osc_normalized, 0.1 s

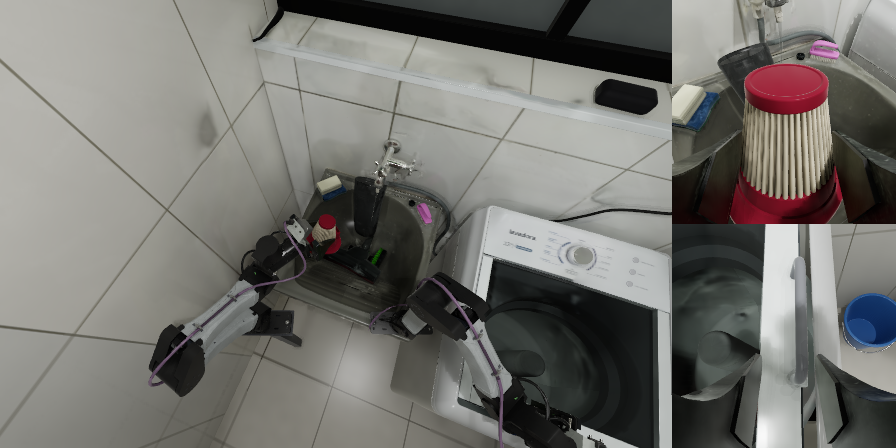R -263 -548 139, -26 -87 -41, -93 33 -12, 46. L 241 18 200, 63 -77 -2, -77 -63 0, 74. Camera -128 -37 970, 46 2 -89, 1 -100 -2

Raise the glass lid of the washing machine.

[-0.009, -0.009, -0.039, 0.001, -0.005, -0.004, 0.09, 0.000, 0.000, 0.000, 0.000, 0.000, 0.000, 0.07]
